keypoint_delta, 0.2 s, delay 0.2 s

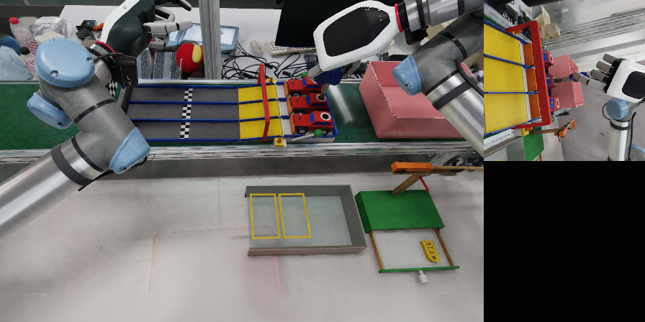R 258 454 559, 24 95 20, -97 22 9, 66, tips -19 100 199, -15 179 200, -17 126 121, -38 126 106, -58 118 91. L -112 357 622, 98 -15 12, -12 0 99, 52, tips 6 102 197, 3 168 198, 8 123 121, 30 123 107, 51 116 93. Camera 823, 4 85 52, 100 -5 0

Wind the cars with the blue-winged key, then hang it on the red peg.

R500521500454510505545489496t500500500m500500500r500500500 L500500500499500507501500493t500500500r500500500
